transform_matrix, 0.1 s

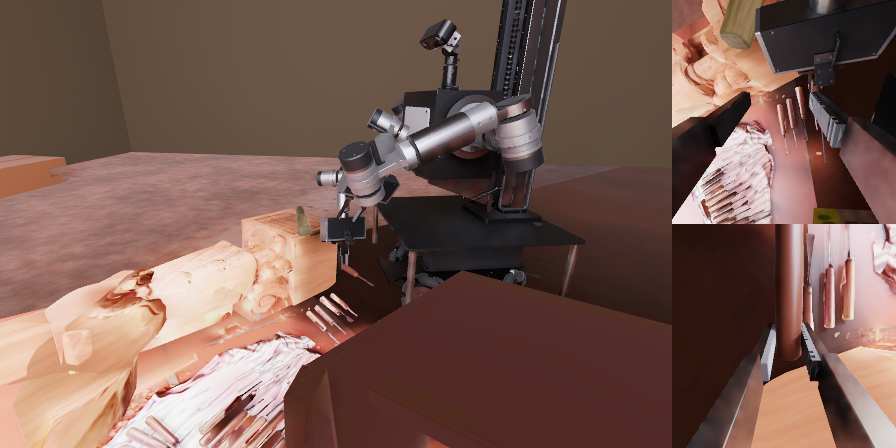R 296 -36 146, 2 28 -96, 91 40 13, 20. L 295 34 353, 40 -36 -84, -91 -29 -30, 50. Camera 436 1045 702, -10 -93 -34, -99 10 0
right matrix: -0.422 0.906 0.018 0.296 0.873 0.401 0.277 -0.036 0.244 0.132 -0.961 0.146; gripper: 0.020
left matrix: 0.137 -0.907 0.399 0.295 -0.886 -0.292 -0.359 0.034 0.442 -0.304 -0.844 0.353; gripper: 0.050

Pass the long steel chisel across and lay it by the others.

right matrix: -0.425 0.904 -0.036 0.281 0.883 0.423 0.200 -0.051 0.197 0.053 -0.979 0.080; gripper: 0.000
left matrix: 0.137 -0.907 0.399 0.295 -0.886 -0.292 -0.360 0.034 0.442 -0.304 -0.844 0.353
